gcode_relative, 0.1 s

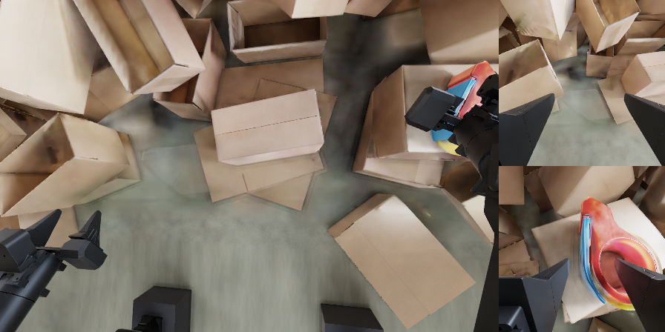R 551 -430 306, 56 -25 -79, -45 -89 -4, 56. L 355 281 392, 77 1 -64, 0 -100 -2, 86. Camera 412 -138 780, 10 19 -98, 1 -98 -19

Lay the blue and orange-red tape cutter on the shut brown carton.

T1 G91 G1 X3.3 Y-0.8 Z-4.5 A0.0 B0.0 C0.0 S56.2
